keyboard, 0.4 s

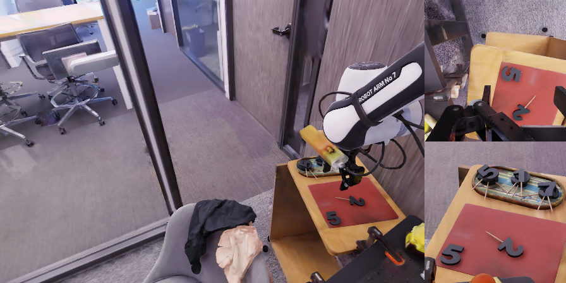R 303 596 502, -1 100 -4, -28 4 96, 75. Camera 839, -6 64 77, 100 10 0

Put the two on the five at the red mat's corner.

> d69 f75 w47 i2 e31 l1 x1
